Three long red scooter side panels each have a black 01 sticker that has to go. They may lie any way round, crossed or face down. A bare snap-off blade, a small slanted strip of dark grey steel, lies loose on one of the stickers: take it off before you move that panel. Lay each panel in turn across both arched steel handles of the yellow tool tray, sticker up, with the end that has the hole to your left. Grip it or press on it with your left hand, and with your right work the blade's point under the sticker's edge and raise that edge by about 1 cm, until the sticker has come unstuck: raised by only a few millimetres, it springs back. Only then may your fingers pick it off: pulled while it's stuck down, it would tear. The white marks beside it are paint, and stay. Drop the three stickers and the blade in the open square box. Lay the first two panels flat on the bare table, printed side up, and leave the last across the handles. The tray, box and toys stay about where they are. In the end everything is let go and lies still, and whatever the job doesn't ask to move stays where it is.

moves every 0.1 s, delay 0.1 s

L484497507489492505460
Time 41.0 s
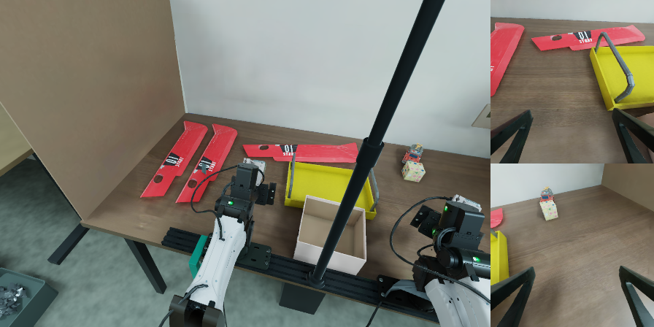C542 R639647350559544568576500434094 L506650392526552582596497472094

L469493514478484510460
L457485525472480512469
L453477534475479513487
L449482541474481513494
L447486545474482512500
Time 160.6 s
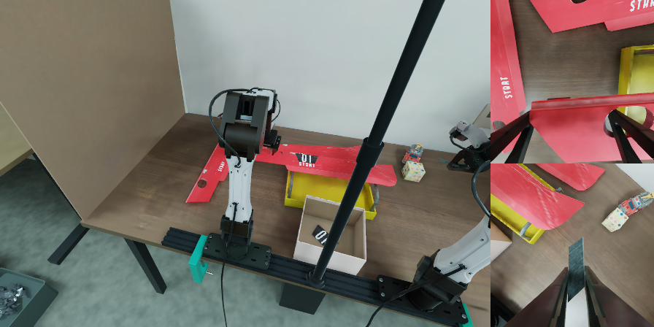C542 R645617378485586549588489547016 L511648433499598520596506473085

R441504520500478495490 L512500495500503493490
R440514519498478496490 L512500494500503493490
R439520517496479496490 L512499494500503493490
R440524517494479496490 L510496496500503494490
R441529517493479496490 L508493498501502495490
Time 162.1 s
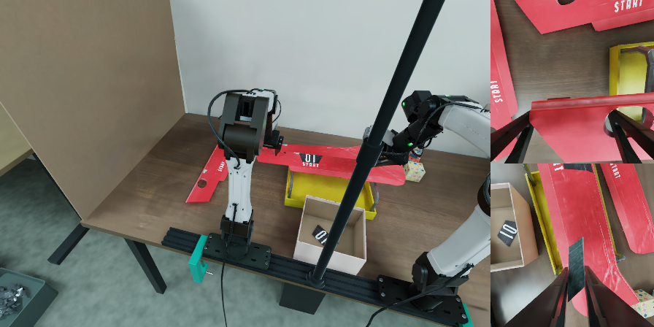C542 R601627392470591528546488588016 L515648432506598520595501470085

R499498502
hold
hold
hold
hold
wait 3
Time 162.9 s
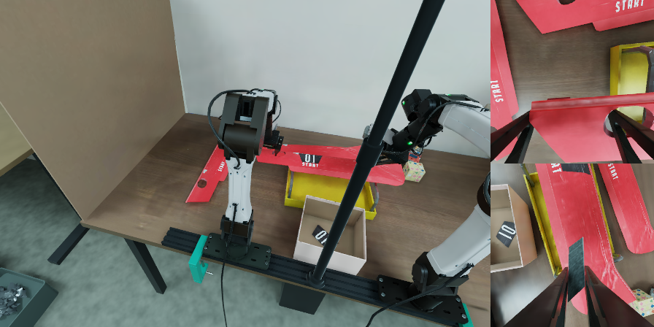C542 R601627392470591529546487588016 L514648432505598520596501470085

L500509501500500503490
L500517501501501506490
R490509505 L499521500500501506490
R481518509 L498522498498500505490
R475527510 L497516499498500503490
R476536505495502500490 L497513499497500503490
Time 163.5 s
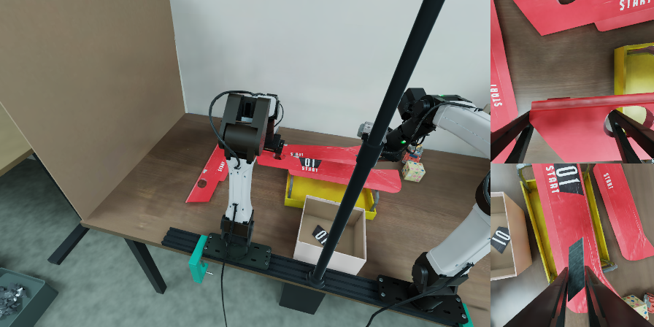C542 R595628397469589533543482588016 L515651433503597523595505470085

R478538504494503500490 L496512498497500504490
R479536503494504500490 L496511499497500504490
R484530501495504499490 L496511499497500504490
R488526499495503499490 L495511499497500504490
R491523499495503499490 L495510499497500503490
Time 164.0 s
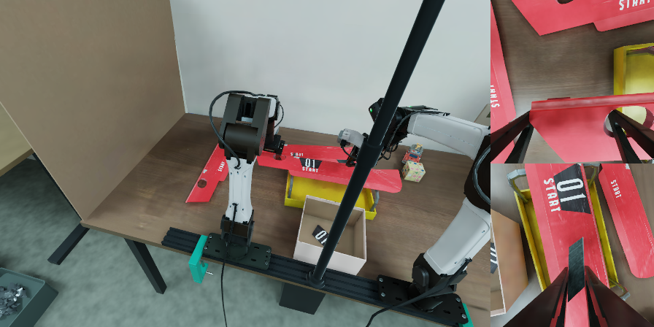C542 R586637401468589532544484588016 L516652433503597522595504470085

R491523500495503499490 L495507499498500504490
R495519497496502499490 L494505500499500504490
R500514495496502499490 L494504500500500504490
R503511494497502499490 L494504500500500504490
R503511494497501499490 L494504500499500504490
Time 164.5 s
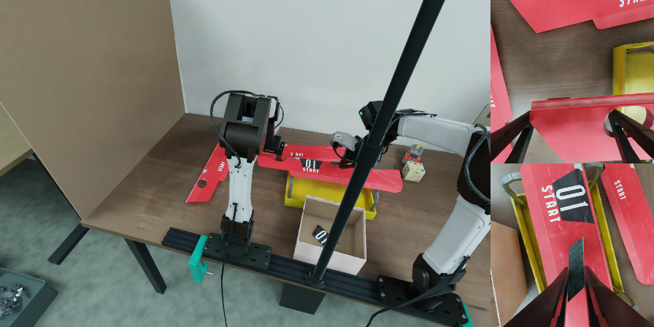C542 R582641403469590531545485588016 L516653432504598521595503470085

R503511493497501499490 L494504500499500504490
R503511493497501499490 L494504500500500504490
R503508494 L494504500500500504490
R502504497 L494504500499500504490
R501501499 L494504500499500504490
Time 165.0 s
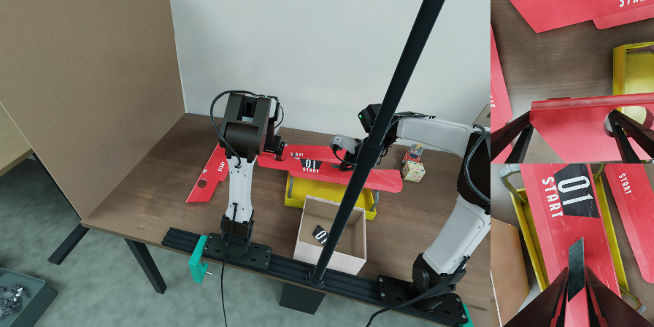C542 R583643402470591530546487588016 L516653432504598521595503470085

L494504500500500504490
L494504500500500504490
L494504500499500504490
R496503501500502496490 L494504500499500504490
R491506503501503491490 L494504500500500504490
R488508504501503492490 L494504500500500504490
R491509506500503494490 L494504500499500504490
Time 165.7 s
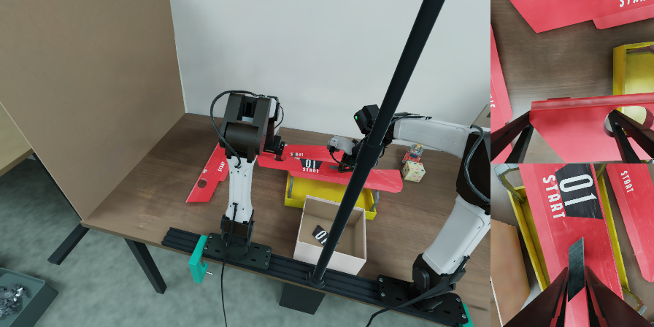C542 R579645401475592530545484588016 L516653432504598521595503470085

R495507508500503496490 L494504500499500504490
R495505509501502498490 L494504500500500504490
R495501509 L494504500500500504490
R496501507 L494504500499500504490
R497501505 L494504500499500504490
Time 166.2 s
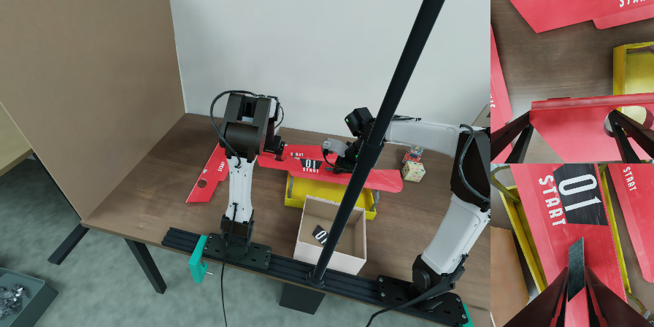C542 R578647403478593531547482586016 L516653432504598521595503470085

R497501505 L494504500500500504490
R497501505 L494504500500500504490
R497501505 L494504500499500504490
R498501504 L494504500499500504490
R499501502 L494504500500500504490
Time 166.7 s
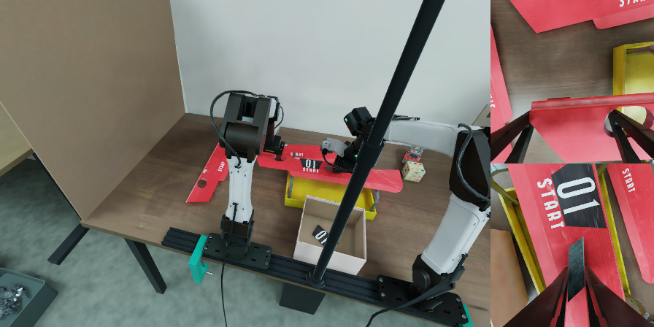C542 R578647403478592531547482586016 L516653432504598521595503470085

R499501502 L494504500500500504490
L494504500499500504490
L494504500499500504490
L494504500500500504490
R496500502 L494504500500500504490
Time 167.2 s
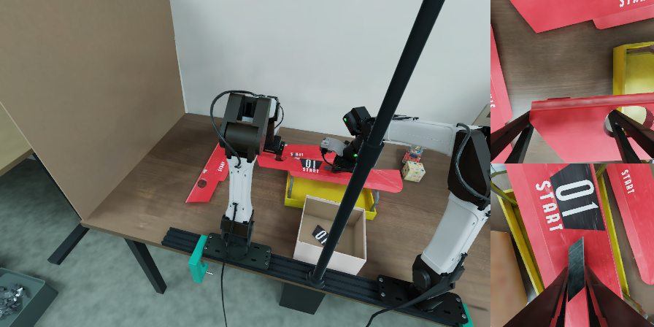C542 R577647404478592531547482586016 L516653432504598521595503470085

R492500504 L494504500500500504490
R489499505 L494504500499500504490
R488499505 L494504500499500504490
R487498505 L494504500500500504490
R484498506 L494504500500500504490
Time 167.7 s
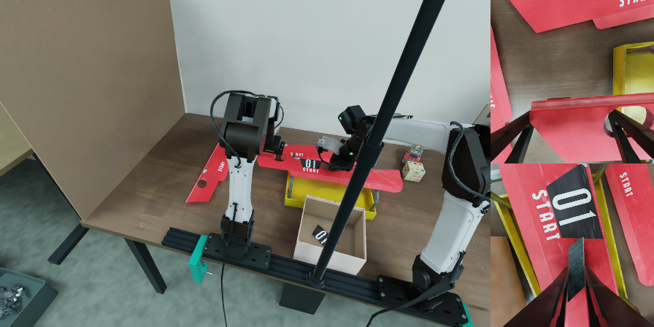C542 R575647406481593531547481586016 L516653432504598521595503470085

R486498505 L494504500499500504490
R490497502 L494504500500500504490
R495497499 L494504500500500504490
R495497499 L494504500500500504490
R495497499 L494504500499500504490
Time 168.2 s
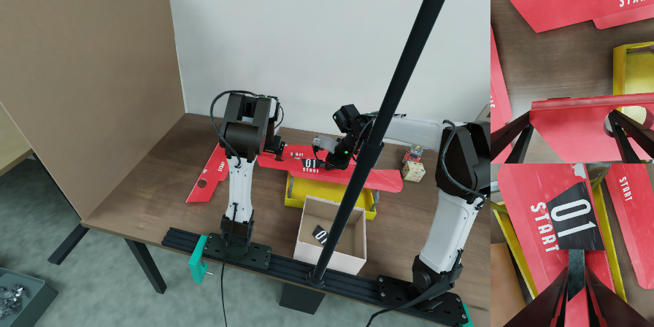C542 R572647408481593531548481586016 L516653432504598521595503470085

R495497499 L494504500500500504490
R495497499 L494504500500500504490
R495497499 L494504500500500504490
R496497499 L494504500500500504490
R496497499 L494504500499500504490
R497497500 L494504500499500504490
R500497501 L494504500500500504490
R503497502 L494504500500500504490
R504498502 L494504500500500504490
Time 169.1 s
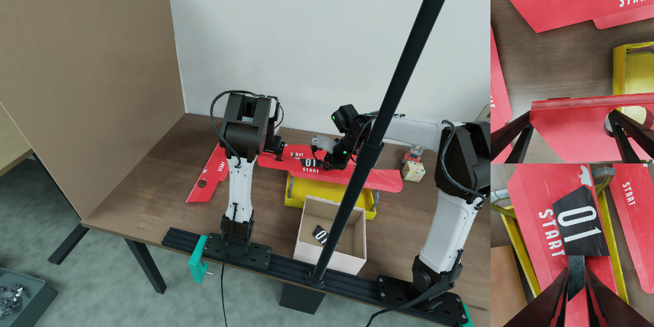C542 R570647407478593531547482587016 L516653432504598521595503470085

R504498501 L494504500500500504490
R503498501 L494504500500500504490
R503498501 L494504500500500504490
R503498501 L494504500500500504490
R502498501 L494504500500500504490
R501498500 L494504500499500504490
L494504500499500504490
L494504500500500504490
L494504500500500504490
L494504500500500504490
L494504500500500504490
L494504500499500504490
L494504500499500504490
R509499496 L494504500500500504514
R516499491 L494504500500500504509
R525496486 L494495500502500503508
R528496481 L497485500504500501500
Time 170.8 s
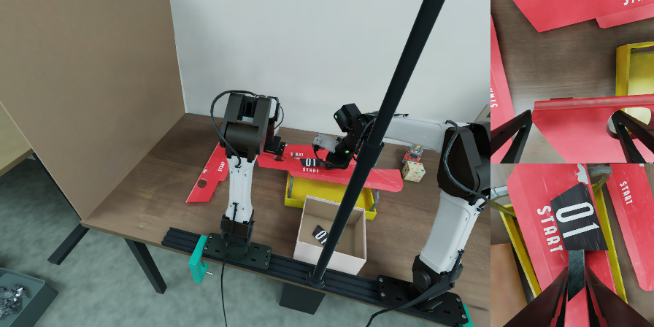C542 R573646407479592532547481586016 L515654433502598521595505470093

R525493473498499500490 L497472499508500499500
R521490465496497502490 L497459499511500498500
R501491451495493506490 L499446498514501496500
R483493441495489510490 L502438498517503494500
R471500431493486512490 L516450497510517495500
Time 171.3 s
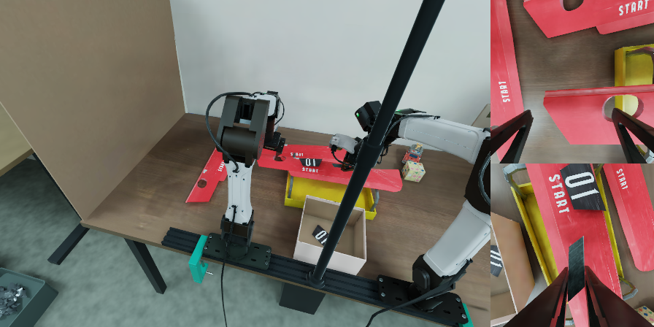C542 R582638396477592532547481587016 L514645432501596529595508471093

R464504426492485513490 L530464495503531497500
R466510424491485513490 L542475495499542497500
R470515423490486513490 L548481496497547496500
R476527429489488511490 L549484494497549494500
R480538436489490510490 L551483493498550492500
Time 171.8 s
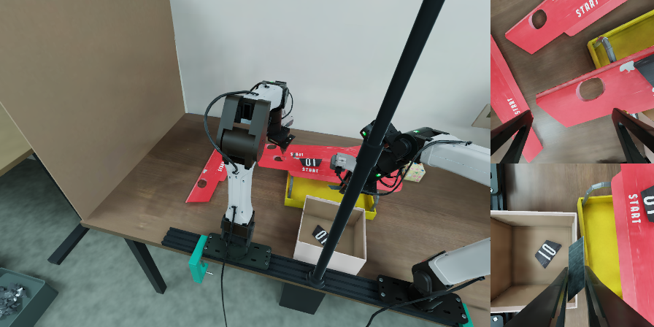C542 R570638366458588520529492595016 L526638429509597522573508432093

R486552458491494507490 L551482492498551490500
R492560473492497504490 L552481491499551489500
R497546483492499502490 L552481490500551487500
R500530484492500500490 L552481489500551485500
R498515488494500501490 L552484488500550484500
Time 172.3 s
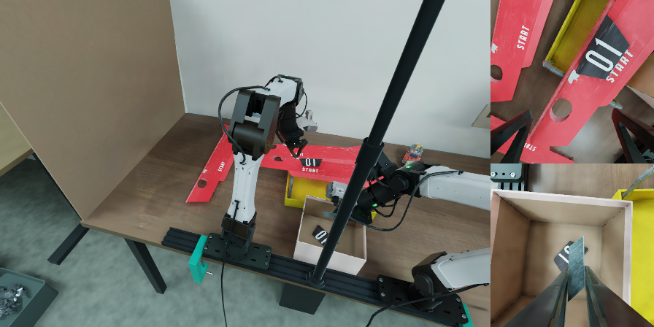C542 R568652358452586516524496597016 L542637426521598506527501404093

R498512489494500501490 L552489488501548483500
R498512489494499501490 L544500489501534484500
R498512489495499501490 L534508491501520487500
R498510491496499500490 L524507493500510489500
R499507494497500500490 L516507491498505492500
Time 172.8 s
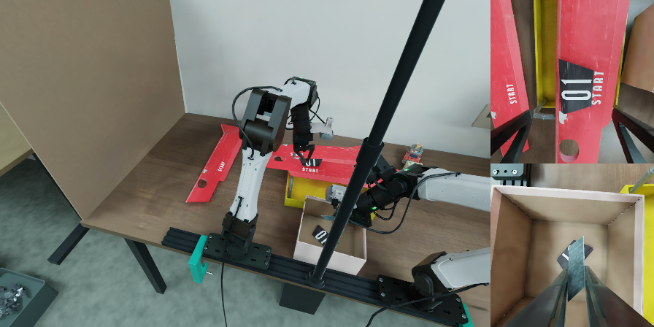C542 R567655356452587513524499597016 L557641423530595495481501402093

R499503498 L513501492497503493500
R500502499 L511496493497502493500
L510494494497502493500
L510493494498501493500
L510493494498501493500
L510493494498501493500
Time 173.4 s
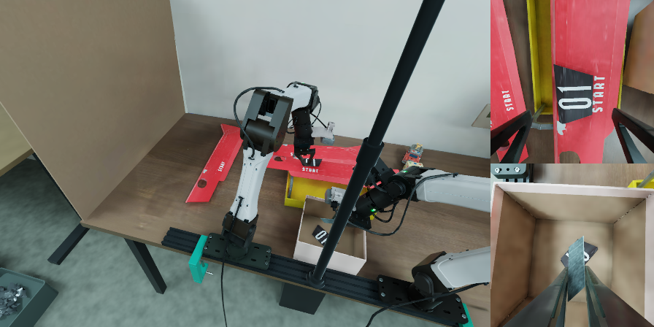C542 R567656355452587512525501597016 L558643422530595494480500402093

L509492495498501493500
L506493496499501495500
L504494498500501496500
L502495499
L500495500
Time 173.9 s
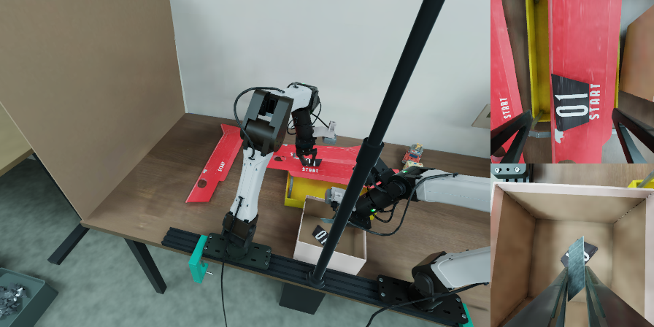C542 R567656355452587512525501597016 L560643421535593491479499402093

L499495500
L499496501
L499496501
L499497501
L499498501
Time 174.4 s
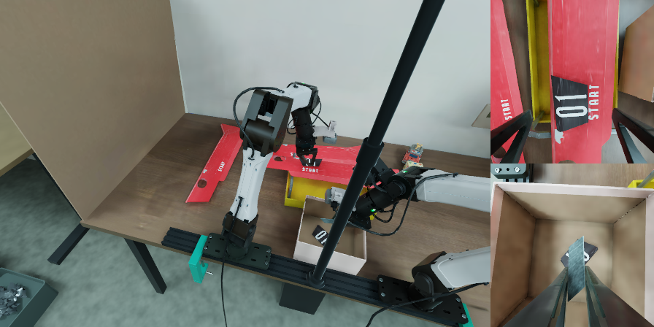C542 R567656355452587512525501597016 L561642420536593491478499402093

hold
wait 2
L502507500499498500500
L506514498498497499500
L506517496497497499500
L507516494496497500500
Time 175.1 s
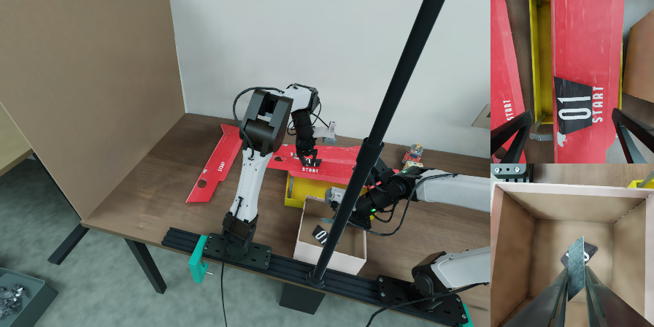C542 R567656355452587512525501597016 L561644421537593493479501402093

L508515494497497500500
L508516494497498500500
L505512494497498501500
L503508496497498501500
L503506497497498500500
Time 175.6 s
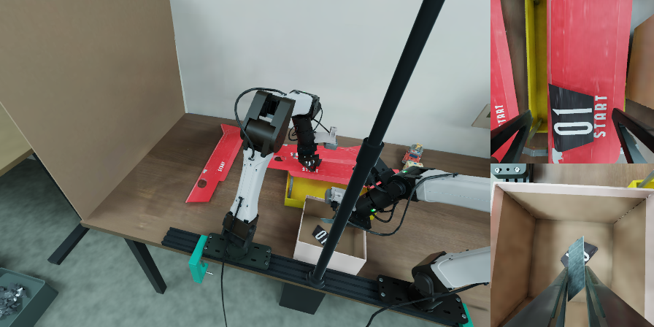C542 R567656355452587512525501597016 L563648420538592493480501402093

L502506497497499501500
L502505497497499501500
L502505497497499501500
L502505497
L501505498
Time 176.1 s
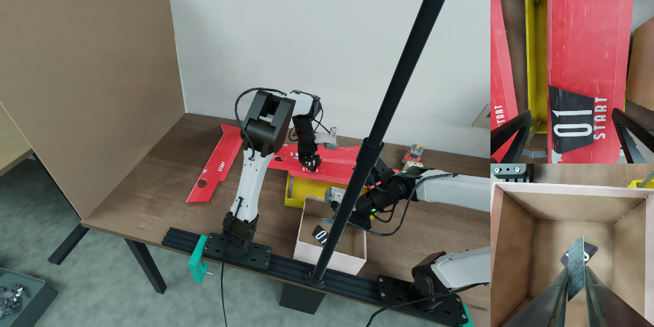C542 R567656355452587512525501597016 L563648420538592493481500402093

L501505499
L500505499
L500503500
hold
hold
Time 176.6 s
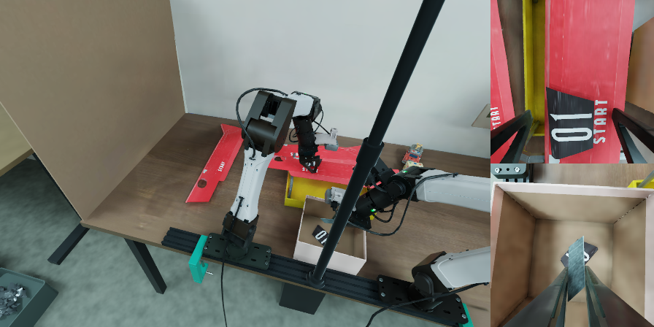C542 R567656355452587512525501597016 L564649419537592491481498402093

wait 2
L501499501
L501499501
L501499501
L501499501
L501499501
L501499501
hold
L500499501500500499460
L500499501500500500460
L500500500500500500464
L499501501500500500482
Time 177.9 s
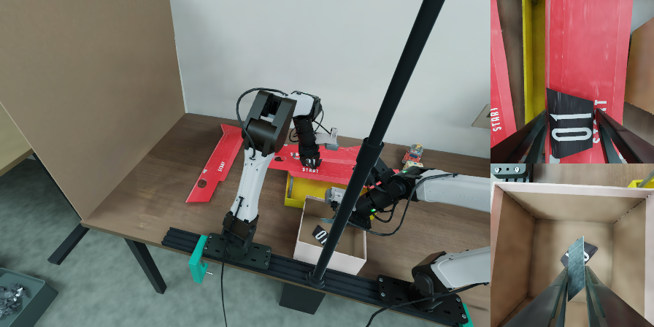C542 R567656355452587512525501597016 L564649419538592491481498402051

L498502500500500500488
L498502500500500500488
L498502500500500501488
L498502500
L498502500
L499502500
L498502500
L498502500
L498502500
L499502499
L499502499
L499502500
L499502500
L499502500
L499502500
L499502500
L499502500
L499502499
L499501500
L499502499
L499501499
hold
R500500500500500500540
R500500500500500500540
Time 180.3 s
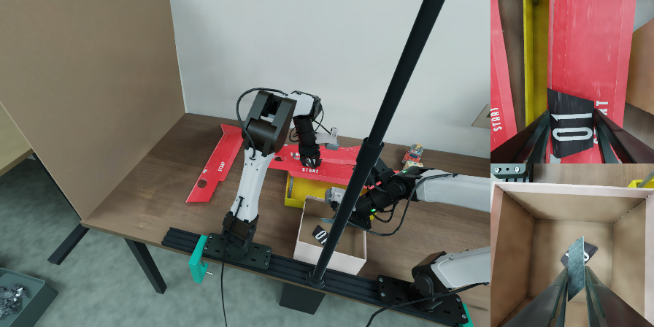C542 R567656355452587512525501597021 L564649420538592491481498402048

R500500500500500500529
hold
hold
hold
hold
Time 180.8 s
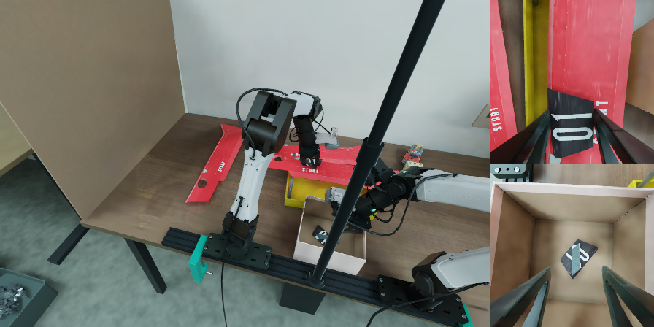C542 R567656355452587512525501597056 L564649420538592491481498402048

R499483501507500504500
R498467503513500508500
R507457508516503508500
R516459511514507507500
R537472517505514501500 L499486499504500497490
R552479524499520498500 L499471499507500495490
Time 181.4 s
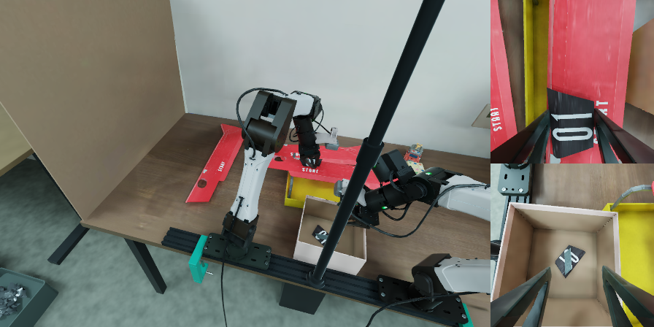C542 R571646356447581526530489595056 L564649420538592491482498402048

R559480527497522497500 L503460488509504496490
R559478526497522498500 L508449478510507497490
R559478522497521499500 L516450458509514501490
R559478520498521500500 L523457445506519505490
R560477518498520501500 L523470439505522508490
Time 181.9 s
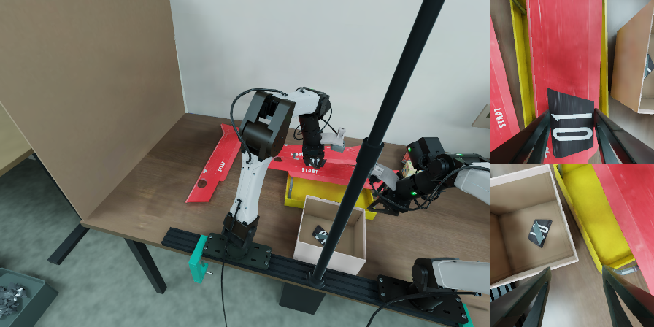C542 R599641365465587534564495577056 L566641405529595490469499405048

R561477515498520501500 L521478441506523508490
R562476513500519502500 L512486441508524508490
R563476511501518502500 L506491440509524507490
R563476509502517502500 L497495437511526506490
R563476507503516502500 L492496436512527504490
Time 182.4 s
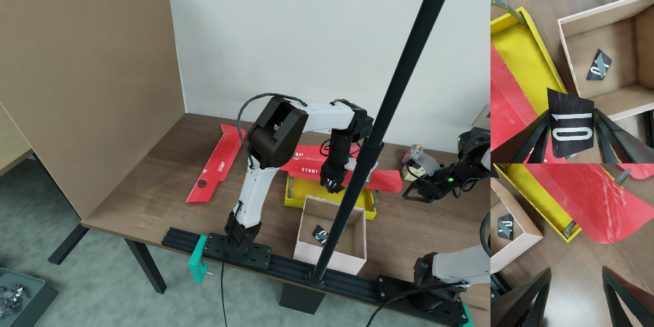C542 R627635369477589538586500552056 L572644376506599489437495423048

R563476505504515502500 L491504444512525501490
R564476503505514502500 L494512452512522499490
R564476502506513502500 L496527473508513498490
R564476501507512501500 L499536488504506497490
R541481502506507501500 L500521498502501496490
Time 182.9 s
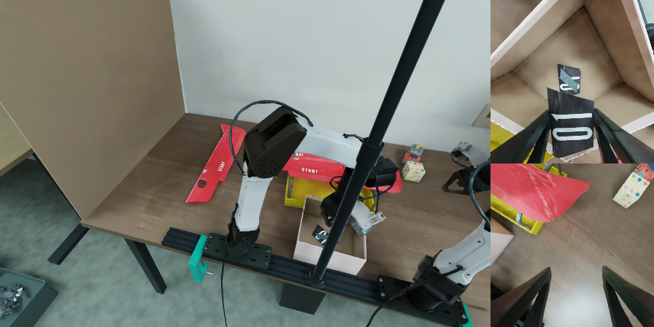C542 R652630369485589543595501532056 L569655356499600500417499444048

R518487502505502501500 L501504500
R503489503504499501500 L505494499499499497490
R502490503504500501500 L507492499499499496490
R503490502504500501500 L507492499499499496490
R503491502503500501500 L507492498499499496490
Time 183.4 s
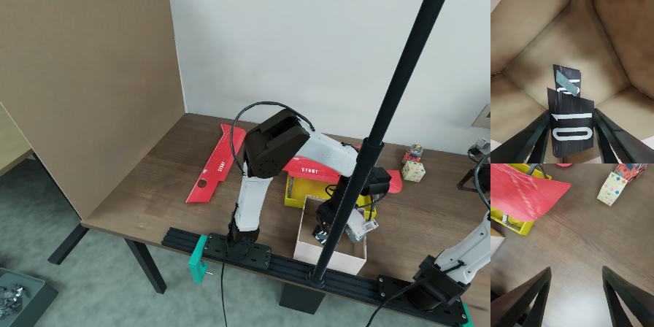C542 R659628368486588546596501528056 L567660357498600502417499444048

R502493502 L506492499499499496490
R501496502 L506492499499499496490
L506492499499499496490
L506492499499499496490
L506493499499499497490
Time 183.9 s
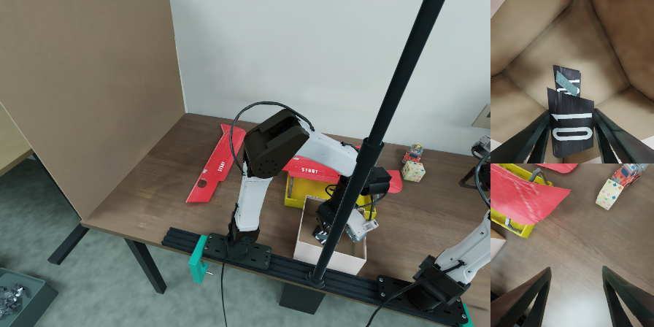C542 R660626369485587548596501528056 L567660356499600501417500444048

L505495500
L502497500
hold
hold
L500500500500500500540
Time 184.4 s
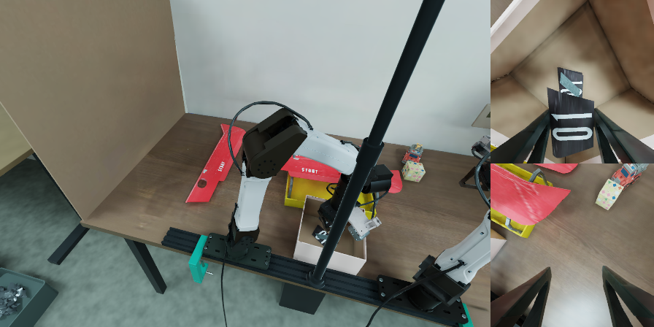C542 R660625369485587548596501528056 L569658356502600500418502443048

L500500500500501500540
L500500500500500500529
L500500500500500500507
hold
hold
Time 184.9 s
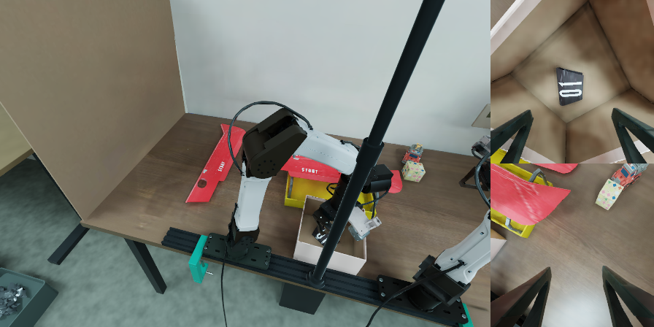C542 R660625369485587548596501528056 L569658356502600500418502443093

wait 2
L501484501502500494500
L503468501503500487500
L497457506503497484500
L489458511502495486500
L470471523497488496500
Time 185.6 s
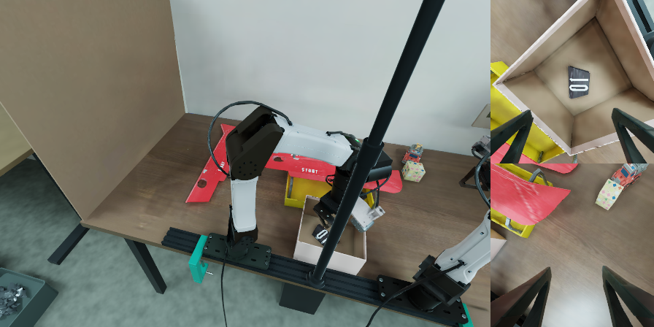C542 R660625369485587548596501528056 L569644358520598504421519442093

L456481533493482503500
L451485537491479504500
L453483536491479502500
L453480534492478500500
L452480533493477498500
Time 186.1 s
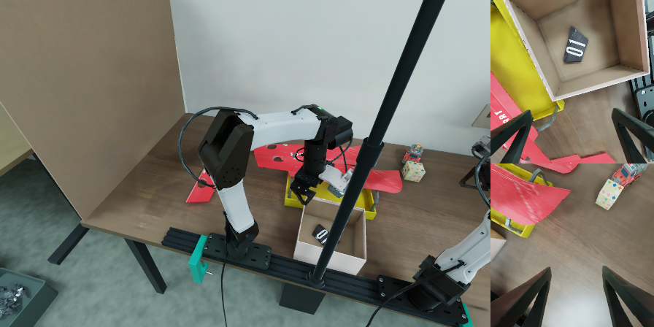C542 R660625369485587548596501528056 L547635375515599500445508417093

L451480532494476498500
L451480531494476497500
L470487519496486498500
L488496508497496498500
L499501500498502499500
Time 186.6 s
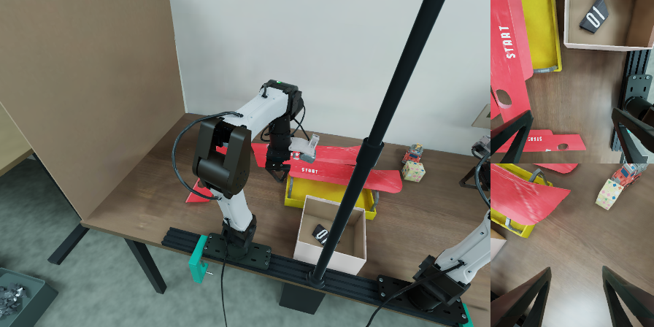C542 R660625369485587548596501528056 L530627387518598500473505404093

L500502499
L500502499
L499502499
L499502499
L500502500
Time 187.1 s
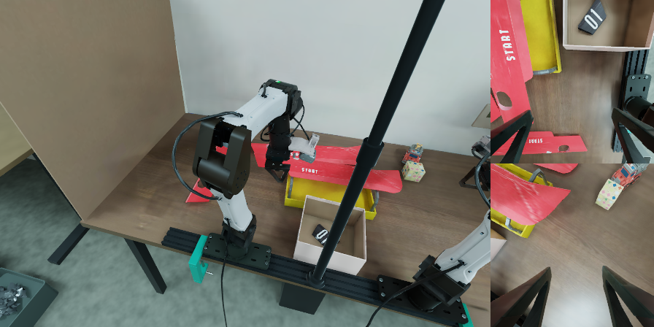C542 R660625369485587548596501528056 L530627387519598499472504404093

L500502500
L500502500
L500502500
L500502500
hold
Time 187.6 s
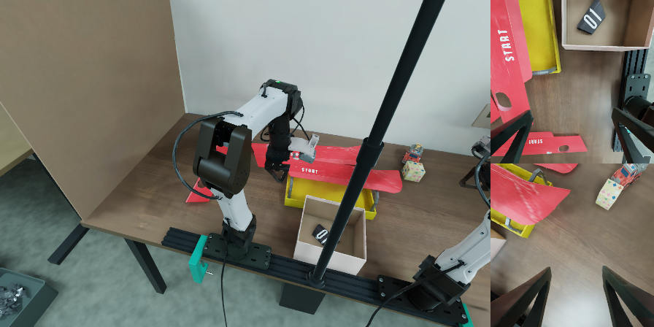C542 R660626369485587548596501528056 L530628387518598498471504404093

hold
hold
hold
hold
hold
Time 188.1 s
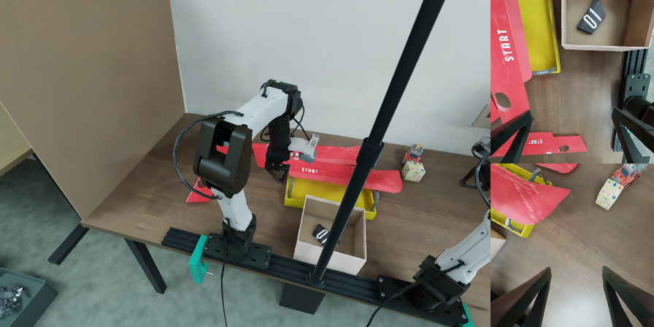C542 R660626369485587548596501528056 L530628387518598498471503404093

hold
hold
hold
hold
hold
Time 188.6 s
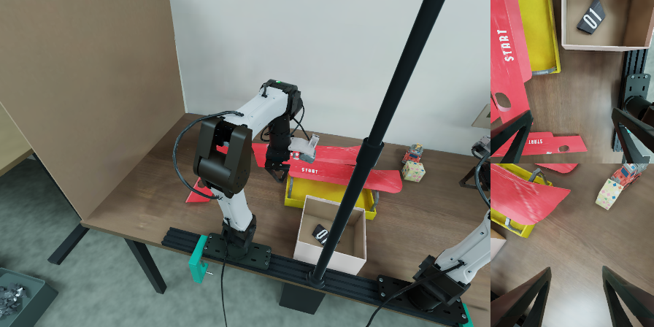C542 R660626369485587548596501528056 L530628387518598498471503404093

hold
hold
hold
hold
hold
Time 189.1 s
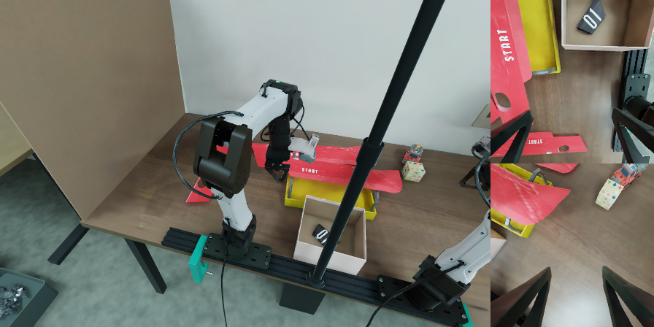C542 R660626369485587548596501528056 L530628387518598498471503404093

done
